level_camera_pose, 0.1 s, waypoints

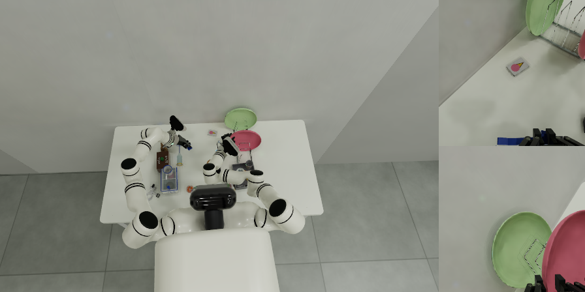R 50 1260 709, 33 46 82, 62 55 -56, 20. L -191 1300 696, 38 87 33, 65 0 -76, 10. Camera 1438, -1 89 46, 100 1 0
R513815427533546582562555444020 L452825424538587533565500424010

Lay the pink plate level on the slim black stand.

R515819434533546583562556444021 L452825424538587533565500424000
